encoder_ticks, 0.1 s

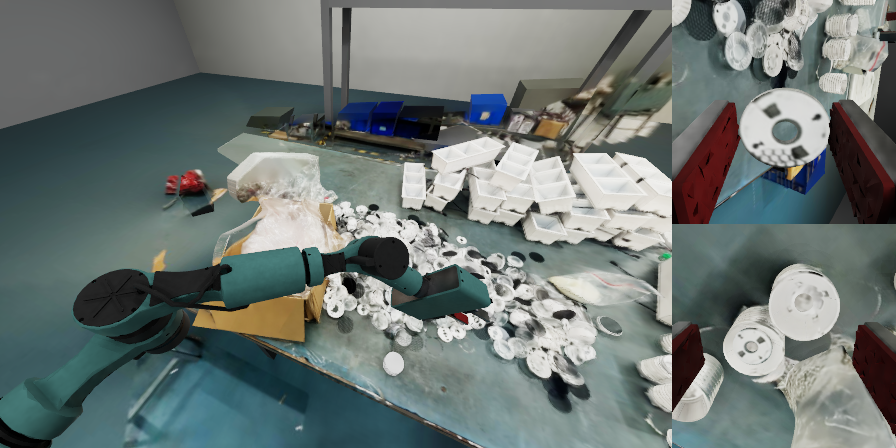R joints 51 1 140 84 -87 67 -27, 488 -705 138, 0 0 -100, 36 -93 0, 56. L joints -32 120 15 -42 -146 35 -27, 558 -271 162, -16 -83 -54, -17 -51 84, 32. Base. Camera 389 -1 601, 70 0 -72, 0 -100 0
2628,2055,3636,3004,1057,2805,1736,56,1685,3408,2218,1573,385,2448,1737,32,0,0,2048

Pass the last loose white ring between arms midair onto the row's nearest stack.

2628,2055,3636,3004,1057,2805,1736,56,1688,3412,2216,1580,384,2450,1735,28,0,0,2048
